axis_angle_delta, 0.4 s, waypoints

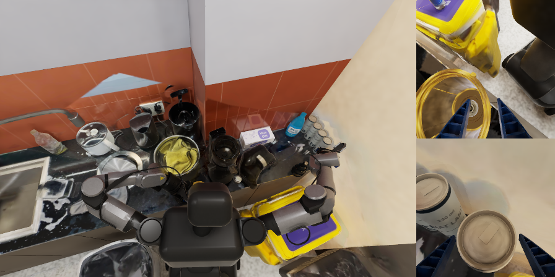R 424 -763 108, 43 -60 -67, -82 -58 -1, 83. L 186 46 77, -23 -63 -74, -78 57 -24, 34. Camera -91 -16 1164, 52 -1 -85, -1 -100 1

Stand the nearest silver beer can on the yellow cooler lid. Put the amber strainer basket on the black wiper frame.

right position: 0.3 -0.5 -0.6; rotation: -0.71 0.64 -0.28 0.2; gripper: 8.0
left position: -0.2 -0.2 -0.7; rotation: -0.01 0.59 0.80 0.2; gripper: 3.4
